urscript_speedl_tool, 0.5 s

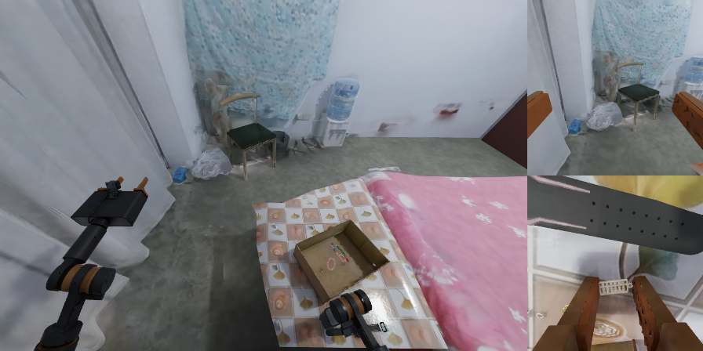R 270 863 113, 0 100 -1, -96 0 -28, 20. L -420 412 402, 1 -1 100, 100 0 -1, 72. Base. Camera 875, 0 69 72, 100 0 0

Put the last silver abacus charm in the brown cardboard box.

speedl(in_tool([0.005, -0.011, -0.025, 0.01, 0.01, 0.02]), a=5) # right
rq_move(197) # right
speedl(in_tool([0.000, 0.000, 0.000, 0.00, 0.00, 0.00]), a=5) # left
rq_move(0) # left
set_base([0.000, 0.000, 0.000])
